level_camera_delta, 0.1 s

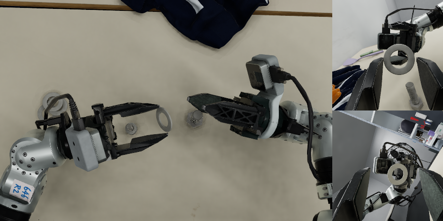R 50 523 77, -91 -37 16, -31 90 31, 52. L -17 525 54, 97 -8 22, 23 32 -92, 35. Camera 683, 0 99 13, 100 0 0

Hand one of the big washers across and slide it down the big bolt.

R500500500500500500501 L511497503508501491465
